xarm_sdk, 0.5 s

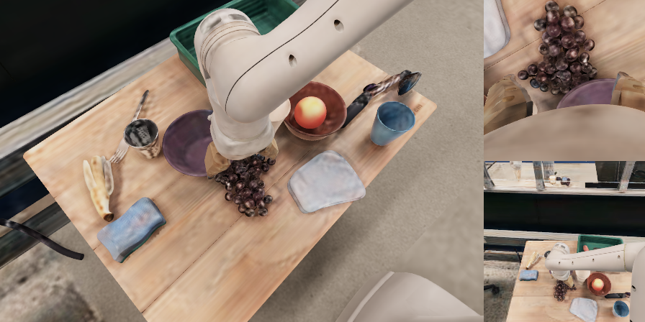R 508 -12 81, 0 0 -100, 53 85 0, 108. Camera 336 192 616, 30 -35 -89, -76 -65 0
arm.set_servo_cartesian([508.1, -12.2, 81.1, -179.9, 0.0, 147.9])
arm.set_gripper_position(635)

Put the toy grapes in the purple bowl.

arm.set_servo_cartesian([489.8, 2.2, 32.0, -180.2, 0.4, 147.7])
arm.set_gripper_position(639)
